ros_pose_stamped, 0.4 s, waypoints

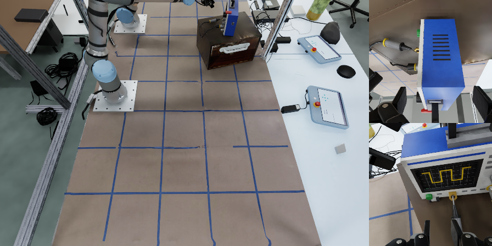R 614 100 318, 65 3 -76, -16 -97 -17, 30. L 740 135 362, -10 -70 -71, 99 -14 0, 84. Camera 436 -1136 1006, 0 49 -87, 100 -1 0
right_pose: {position: {x: 0.6137, y: 0.0996, z: 0.3185}, orientation: {x: -0.932, y: 0.105, z: -0.343, w: 0.053}}
right_gripper: {position: 0.0300}
left_pose: {position: {x: 0.7402, y: 0.1349, z: 0.3622}, orientation: {x: 0.698, y: 0.605, z: -0.289, w: 0.252}}
left_gripper: {position: 0.0841}

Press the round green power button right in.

right_pose: {position: {x: 0.6107, y: 0.0987, z: 0.3214}, orientation: {x: -0.931, y: 0.106, z: -0.344, w: 0.053}}
right_gripper: {position: 0.0298}
left_pose: {position: {x: 0.7419, y: 0.1439, z: 0.3685}, orientation: {x: 0.698, y: 0.605, z: -0.288, w: 0.252}}
left_gripper: {position: 0.0836}
